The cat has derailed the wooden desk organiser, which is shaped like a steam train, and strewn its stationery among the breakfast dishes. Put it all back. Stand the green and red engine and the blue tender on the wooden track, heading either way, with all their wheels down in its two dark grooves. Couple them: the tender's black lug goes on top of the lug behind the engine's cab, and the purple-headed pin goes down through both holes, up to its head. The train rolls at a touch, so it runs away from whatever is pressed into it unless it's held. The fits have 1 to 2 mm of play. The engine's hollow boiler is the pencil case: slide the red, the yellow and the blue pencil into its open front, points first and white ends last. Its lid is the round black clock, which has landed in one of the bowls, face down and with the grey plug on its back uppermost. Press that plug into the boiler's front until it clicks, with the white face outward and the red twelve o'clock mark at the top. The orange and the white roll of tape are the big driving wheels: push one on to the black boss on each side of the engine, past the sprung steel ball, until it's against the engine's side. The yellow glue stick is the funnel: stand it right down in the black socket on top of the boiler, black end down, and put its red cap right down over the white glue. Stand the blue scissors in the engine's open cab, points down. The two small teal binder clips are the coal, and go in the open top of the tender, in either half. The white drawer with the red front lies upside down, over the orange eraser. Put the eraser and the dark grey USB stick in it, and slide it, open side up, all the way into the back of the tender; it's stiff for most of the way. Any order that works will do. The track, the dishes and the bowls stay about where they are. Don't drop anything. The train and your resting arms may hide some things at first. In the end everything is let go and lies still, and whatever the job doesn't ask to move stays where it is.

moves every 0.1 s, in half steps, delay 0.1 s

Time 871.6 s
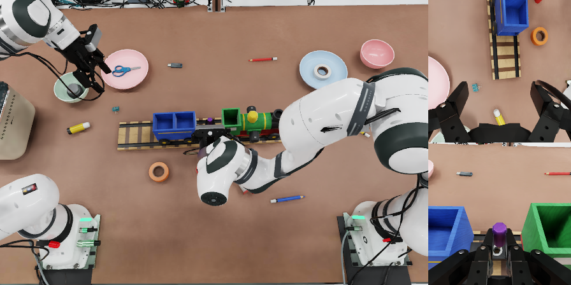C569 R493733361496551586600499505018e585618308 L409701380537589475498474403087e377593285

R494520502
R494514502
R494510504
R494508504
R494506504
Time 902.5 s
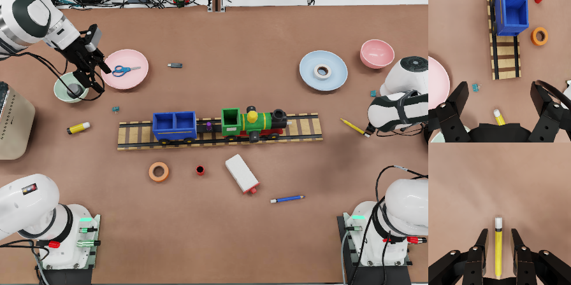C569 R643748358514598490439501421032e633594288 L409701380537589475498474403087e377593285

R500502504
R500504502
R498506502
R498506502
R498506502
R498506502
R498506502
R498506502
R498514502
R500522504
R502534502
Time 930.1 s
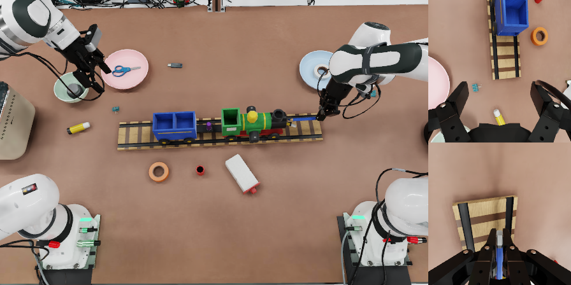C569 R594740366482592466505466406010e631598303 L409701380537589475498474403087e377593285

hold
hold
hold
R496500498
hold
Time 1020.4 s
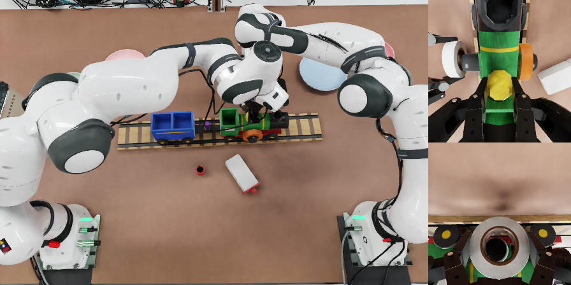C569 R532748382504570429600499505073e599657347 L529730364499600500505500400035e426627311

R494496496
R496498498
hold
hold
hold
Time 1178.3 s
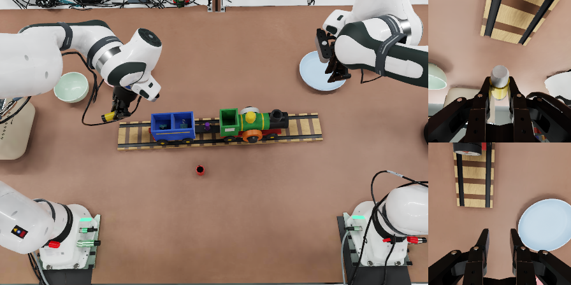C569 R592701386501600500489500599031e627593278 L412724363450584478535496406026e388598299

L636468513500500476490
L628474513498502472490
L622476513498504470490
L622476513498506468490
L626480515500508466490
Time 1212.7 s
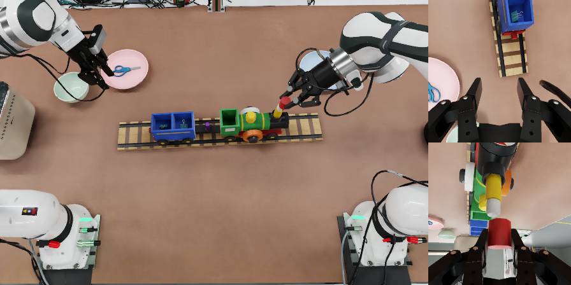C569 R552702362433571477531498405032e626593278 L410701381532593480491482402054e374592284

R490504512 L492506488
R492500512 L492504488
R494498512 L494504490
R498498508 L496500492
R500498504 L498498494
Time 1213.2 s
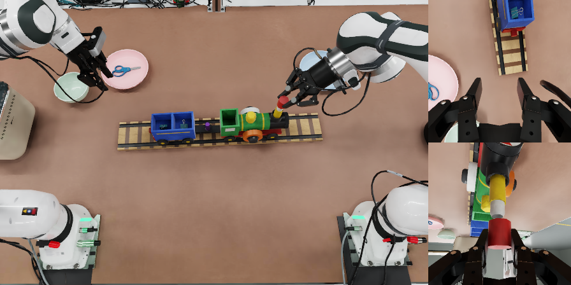C569 R551703363433571477532500405032e626593280 L409702381530593480492482402054e374592283

hold
hold
R502498496
R502498496
R502498496 L500502504
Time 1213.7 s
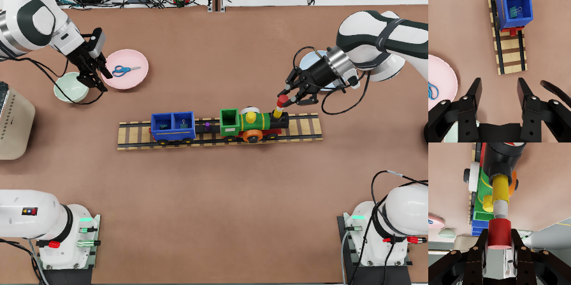C569 R551703364433571477532500405032e626593281 L409701380530594481491483402054e374592282

R502498496
R502498496
R502498496
R502498496
R500498496
R500498496
R500500496
R502502496
R502504496502500498490
R502506496
R502504496
R502504496
R502504498
R502504498
R502504498
R504504498
R504504498
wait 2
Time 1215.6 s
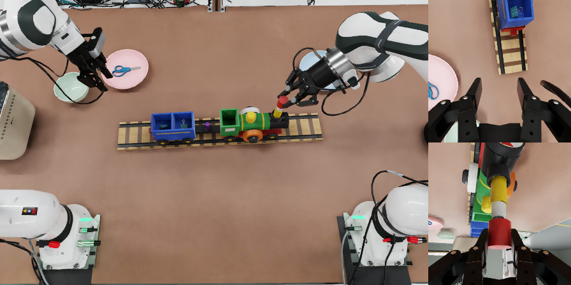C569 R551704363434571477532500405032e626593281 L409701380530594481492483402054e374592282

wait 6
R496500502
R498500502498500502490
hold
R498500504496500504490
R498500504
R498500504
R498500504
R498500502
R496500502
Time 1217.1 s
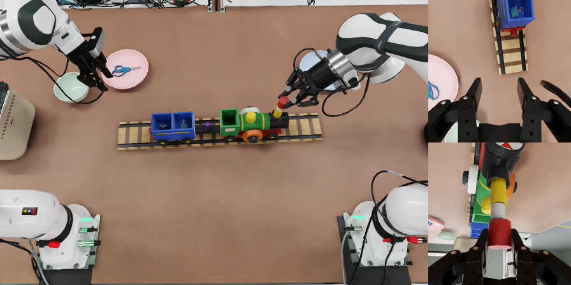C569 R552704363434572478532500405032e626593280 L409701380530594481492483402054e374592282

R494498502
R494496504
R494494504
R494494504
R496496502
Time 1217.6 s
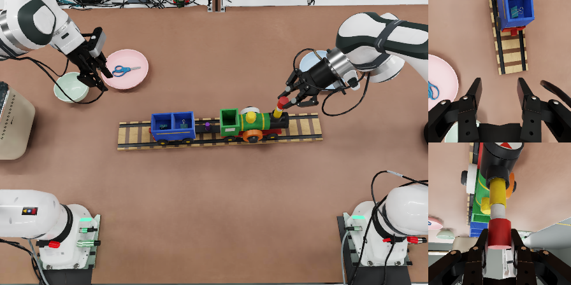C569 R551704363433570476532499405032e626593282 L409701380530594481492483402054e374592282

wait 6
R502506498
R502512498502500498490
R502520498
R502528498
R502536500
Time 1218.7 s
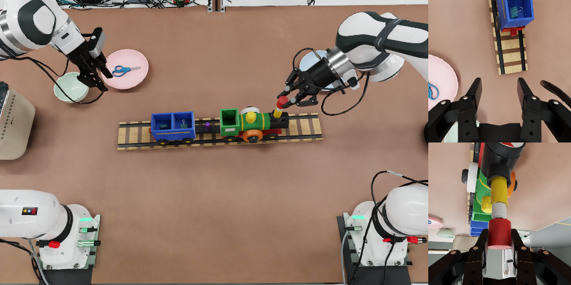C569 R551704363433570476533500406032e626593282 L409701380530593481492482402054e374592282

R502540500
R502540500
R502536500
R500526498
R500518498
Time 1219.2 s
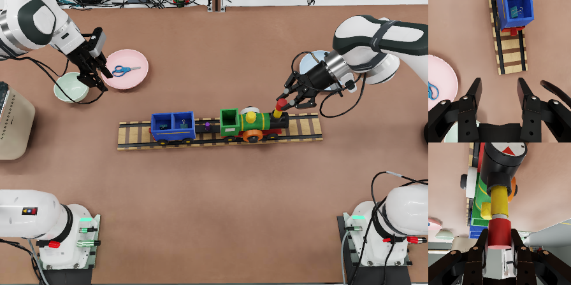C569 R551709364432569475533499406032e626594286 L409701380530593481492482402054e374592282

R500512498504502496490
R500510498504502496490
R500510498504502496490
R502510496
R502508496
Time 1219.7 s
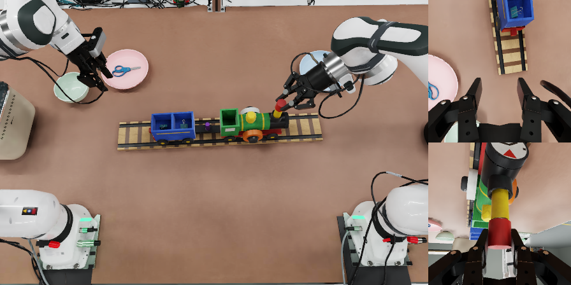C569 R551710364432570476533500406032e626594287 L409701380530593481492482402054e374592282

R504504496
R506502496
R506502496
R506502496
R506502496
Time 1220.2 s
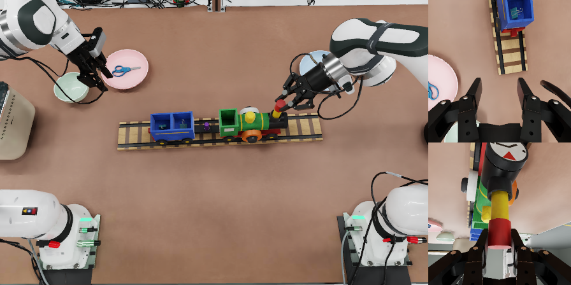C569 R550710364433570477532500405032e626594286 L409701380530593481492482402054e374592282

R506502496
R504502498
hold
hold
hold
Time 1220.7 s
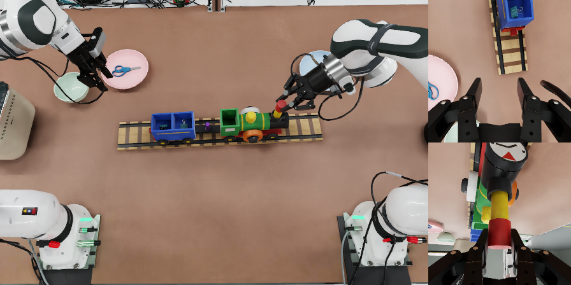C569 R551711364433571478532500405032e626594286 L409701380530593481492482402054e374592282

hold
hold
R500502498500500500522
R500502498500500500522
R500502498500500500522
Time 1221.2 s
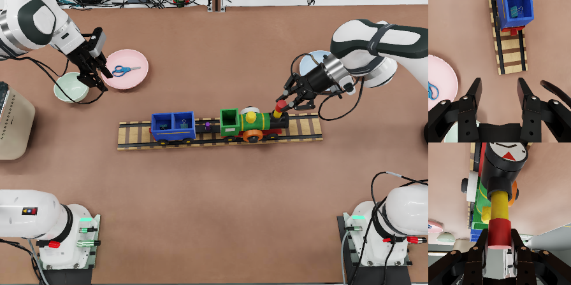C569 R551711364433571478532500405034e626594286 L409701380530593481492482402054e374592282

R500500500500500500516
R496492506
R494488510
R494488510
R494488508
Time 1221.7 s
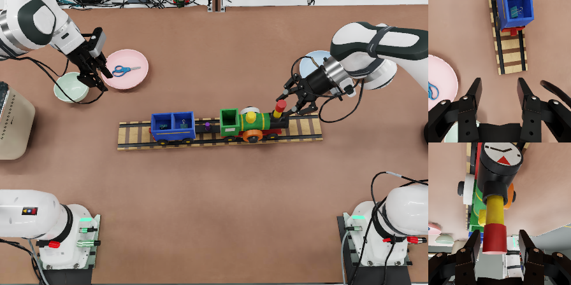C569 R552712362433571477532500405053e626594286 L409701380530593481492482402054e374592282

R494490508
R496494504
R498496502
hold
R508490500 L496510508500498498520
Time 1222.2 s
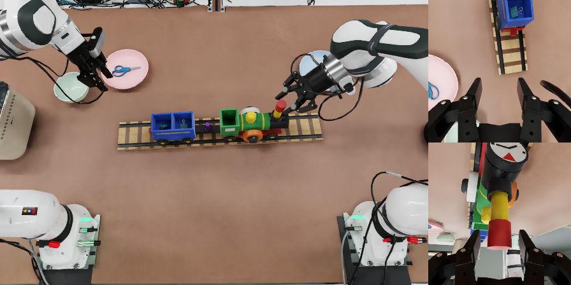C569 R551711364433571478532501405053e626594285 L409701380530594481492483402054e374592282

R516482504 L492518518502498498520
R536470512500498498500 L484544548504492496519
R556458519502496494500 L475572576508488492506
R586462533510490482500 L467604608510482490500
R604470543518486472500 L465630628510480486500
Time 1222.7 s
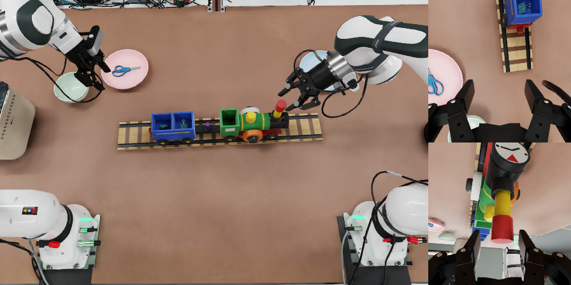C569 R555707366434572479533503406053e626593284 L406704385531594485495486401074e373593285

R617476553524480462500 L469634630510480486500
R625480557526476456500 L473626628508480486500
R627482561526474452500 L479610618508482486500
R627484563526474452500 L483596608506484488500
R613488557522478458500 L485584598506486488500
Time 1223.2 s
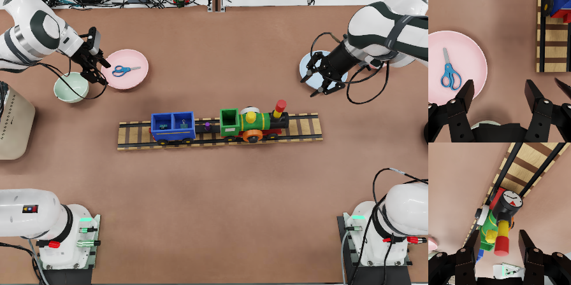C569 R573703375454587485546509412053e627593279 L400722402537593494504492400074e372597303

R600492551518480464500 L485578592506486490500
R576498539512486472500 L487572584508488490500
R558500529508490480500 L487568576506488490500
R538504518504494486500 L487566572506490490500
R528506512502496490500 L487566570506490492500
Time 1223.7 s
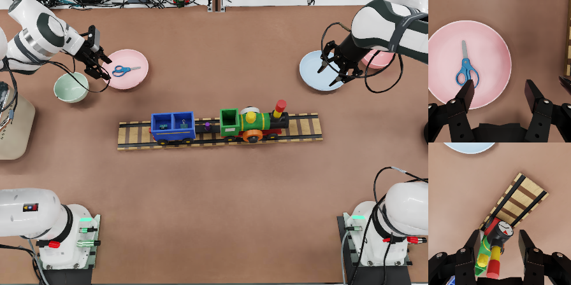C569 R588701384474596492558509419053e627593279 L396733415542591501511495401074e369604317

R522506508500498494500 L489566568506490492500
R520506506 L491566566506490492500
R518506506 L493564562506490492500
R518506506 L493562558504490492500
R516506506 L493558554504490492500
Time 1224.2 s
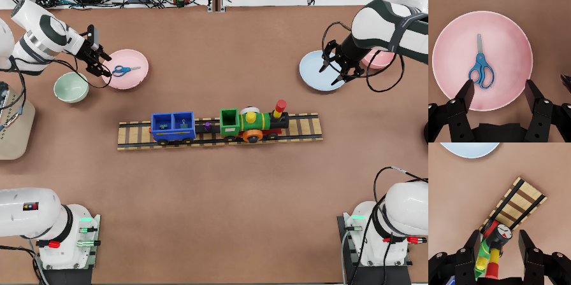C569 R590701385476597493559509420053e627593279 L393740424545589505515498401074e368610324

R510506504 L495556552504490492500
R504504502 L498552548504492494500
R498504502 L500548542504492494500
R496504502 L502540534504494494500
R496504502 L504534526504494496500
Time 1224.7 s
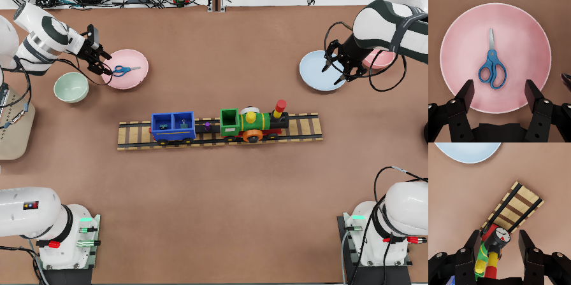C569 R592701385478597493559508420053e627593279 L391745429547588507519498402074e366614329

R498502502 L504530520504496496500
L506528518
L506526516
L504526516
L504526514
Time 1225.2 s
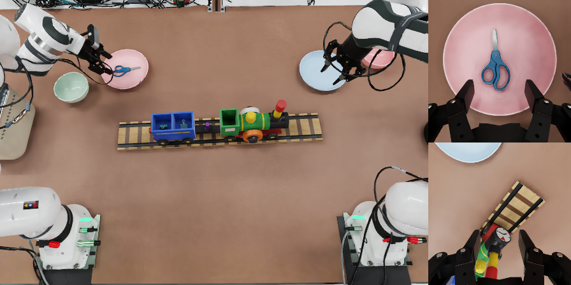C569 R591702386477597493559508420053e627593280 L391746431547588509519499402074e366616330

L502520510
L502512506
L500502504
L500494500
L500492498
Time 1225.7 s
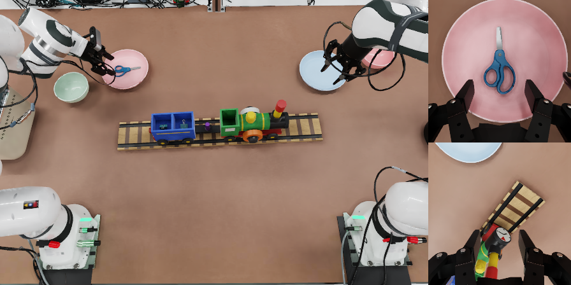C569 R592701386477597493559508420053e627593280 L391750433548587510520500402074e365618333

L500494496
L500494494
L500494494
L500494494
L500494494
L500494494
L500494494
L506504494
L510516492
L516528492
L520542496
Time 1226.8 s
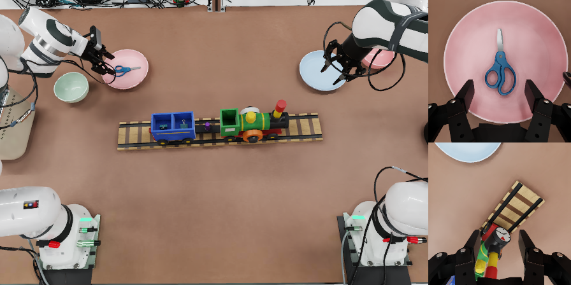C569 R592702386477597492559507420053e627593280 L392750433548587510520500402074e365618333

L518544500
L516548506
L512546508
L508542510
L508538512
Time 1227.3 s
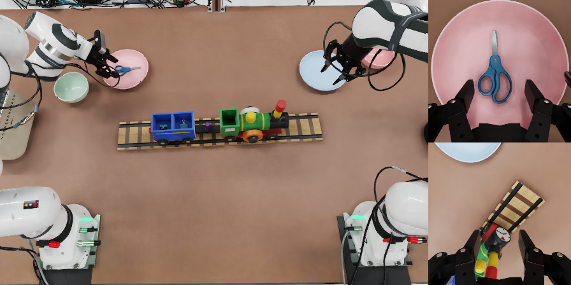C569 R592701386477597492559507420053e627593280 L395753431549587509520499402074e365619334

L506532512
L506528514
L504524514
L504522514
L504522514
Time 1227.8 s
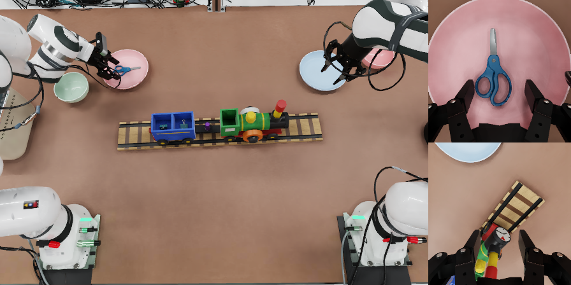C569 R592701385478597492559507420053e627593280 L395755431549587509520499402074e365621335

L504522514
L504520514
L504516512500498502460
L500508510498500502460
L498502504498500502460
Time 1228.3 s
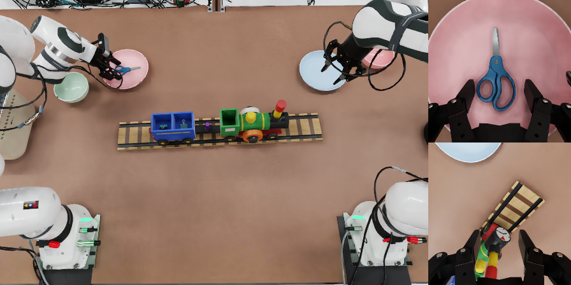C569 R592701385478597492559508420053e627593280 L396758432548587510520500402064e366622336

L496498502498498502460
L498502494498500500460
L498500494498498500460
L498498494
L498498494
L498498494
L498498494
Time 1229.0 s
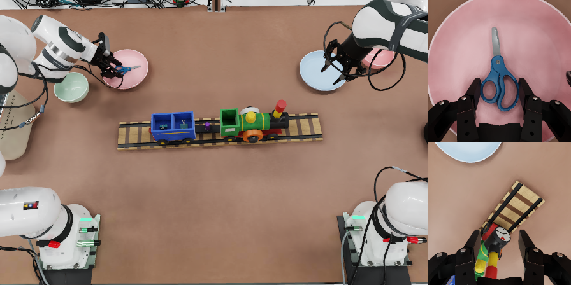C569 R592701385478597492559508420053e627593280 L396758433548587510521500402056e366623337

L498498494
L498498494
L498498494
L498498494
L498498494
L498498494
L498498494
L498498494
L498498494
L498498494
L498498494
L498498494
L500498496
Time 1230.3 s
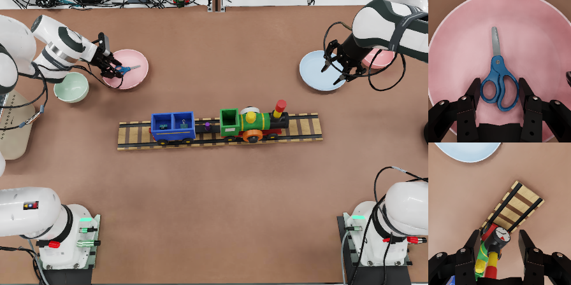C569 R592701385478597492559507420053e627593280 L396758433548587510521500402056e366623337

hold
hold
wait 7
L502484502
L502468502
L508438498496500500490
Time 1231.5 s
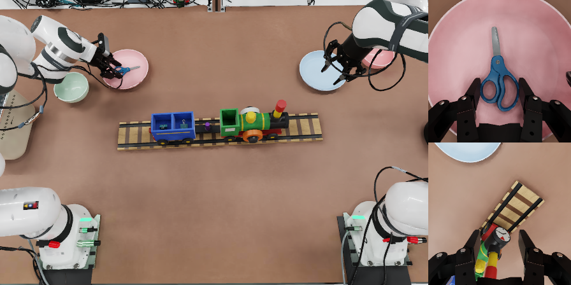C569 R592701385478597492559507420053e627593280 L396758432548587510521499402056e366622336

L514412494494496502490
L536390476482488504490
L556378459472482506490
L579376443462476508490
L591382437458472510490
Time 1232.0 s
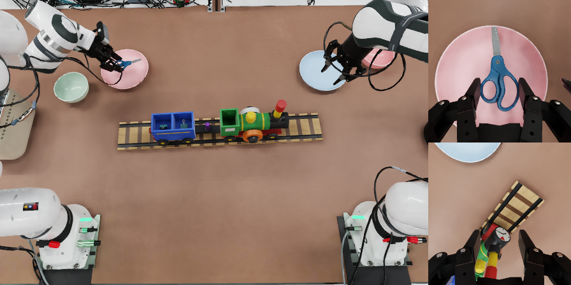C569 R592701385478597492559507420053e627593280 L403742429549587504527488404056e369615330

L595394433454470514490
L597406433454468514490
L597418435452468516490
L599424439452466518490
L601430443452466520490
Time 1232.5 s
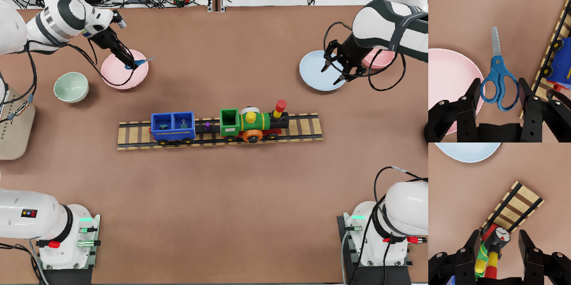C569 R592701385478597492559507420053e627593280 L423722414547587485546461420056e376607320

L603434449452466522490
L607440449452466524490
L608444451452466526490
L612448451452466528490
L614454453452466530490
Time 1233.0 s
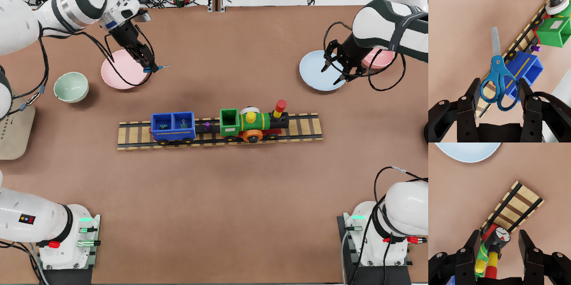C569 R592701385478597492559507420053e627593280 L444709399543583465567445450056e382605317

L618464455450468532490
L624472459450468532490
L622482467454472530490
L620486473456472528490
L612490477460474526490
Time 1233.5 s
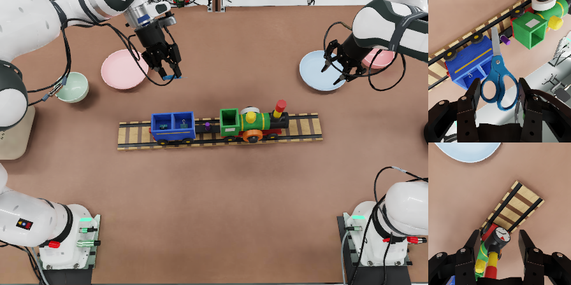C569 R592701385478597492559507420053e627593280 L465700384536577447584449483056e389608319

L606490481462476522490
L596492487468480520490
L586492491472482516490
L580494493474484516490
L578494493476484514490
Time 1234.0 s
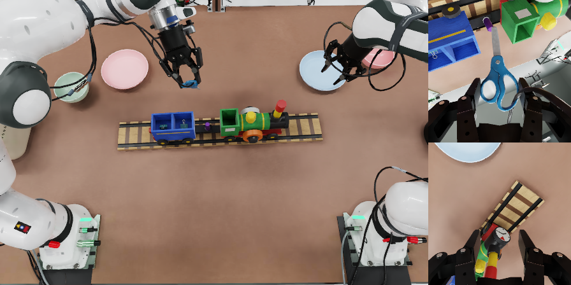C569 R592701385478597492559507420053e627593280 L479697375532569435592462504056e396614324

L576496493478486514490
L576496493478486514490
L574498493478488514490
L574498493478488514490
L574500493478488514490
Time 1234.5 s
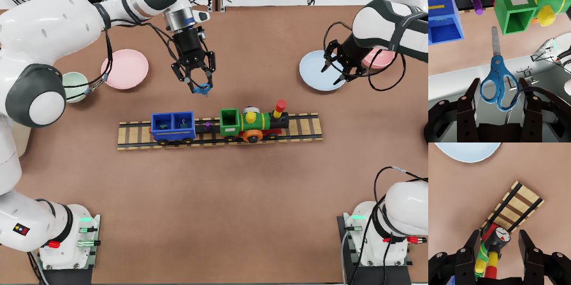C569 R592701385478597492559507420053e627593280 L489694369530563429595474516056e400620327

L574502493478488514490
L576502491478488514490
L576502491478488514490
L576504491480488516490
L574504489480488516490
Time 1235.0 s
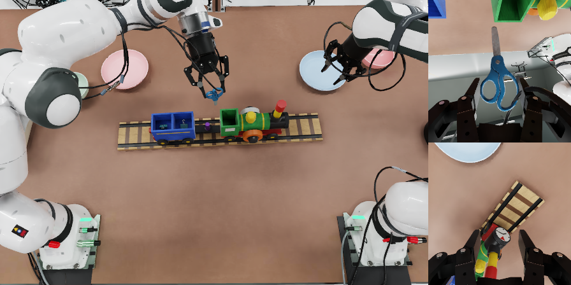C569 R592701385478597492559507420053e627593280 L499693364528557423596487525056e405626330

L570512491480490514490
L568520493482490514490
L554538501486492508490
L544552506490494504490
L532554512492496500490
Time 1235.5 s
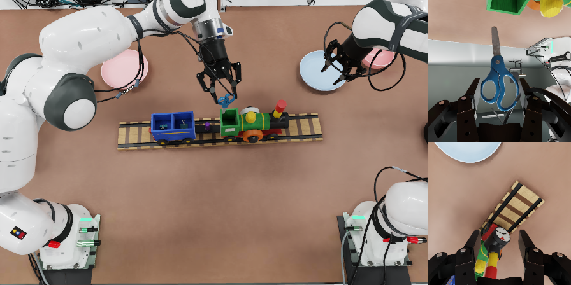C569 R592701385478597492559507420053e627593280 L507695359526552419595499530056e410633332

L528550516494496500490
L526534518498494498490
L526522516
L526512516
L526508516
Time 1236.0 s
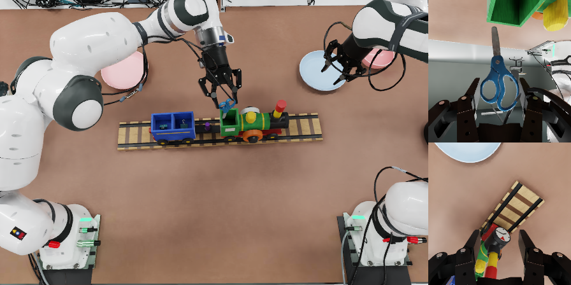C569 R592701385478597492559507420053e627593280 L507701359525550417595501530056e412637334

L526508516
L526510516
L522510514
L518510510
L512508506
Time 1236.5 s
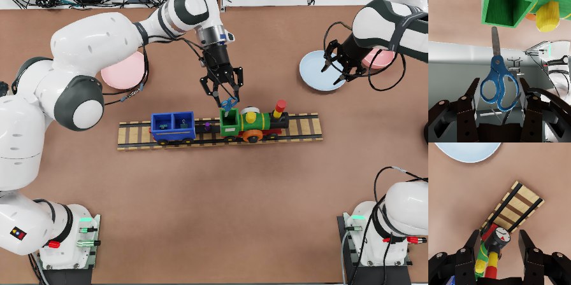C569 R592701385478597492559507420053e627593280 L509701360527550418595500532056e412638334

L508504502
hold
hold
L498496498
L496496498
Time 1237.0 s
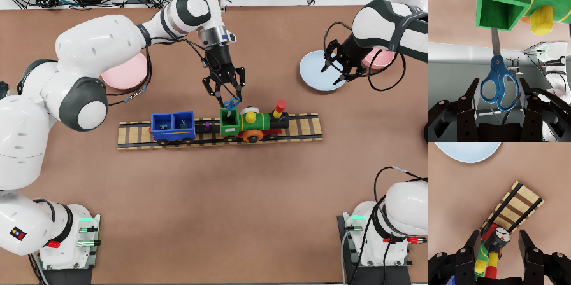C569 R592701385478597492559507420053e627593280 L511703361528550418595500532056e413640335

L496498498
L494498498
L494498498
L494498498
L494498498
L494498498
L494500498500502498490
L494500498
L494502496500502492490
L494504496500502488490
L494512496500502486490
L496518496500500486490
L498540498500500488490
L500558498500500492490
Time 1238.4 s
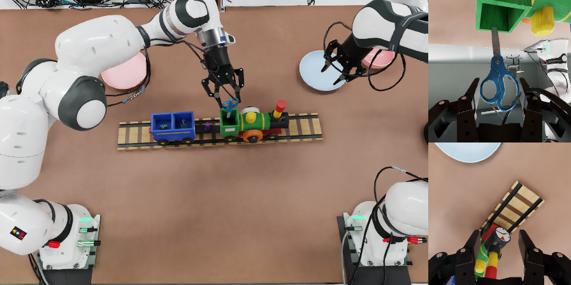C569 R592701385478597492559507420053e627593280 L510705361529548417595496531056e413640335

L502572498502500494490
L504584500502500494490
L506586502502500494490
L504586504
L504568504
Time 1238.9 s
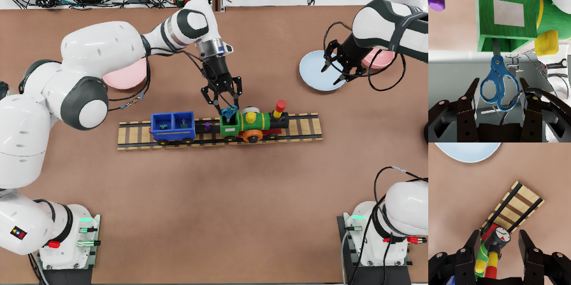C569 R592701385478597492559507420053e627593280 L510715360530547417595495532056e413642336

L504552506504502496490
L504534506506502496490
L504522508506502496490
L504516508506502496490
L504516508506502496490
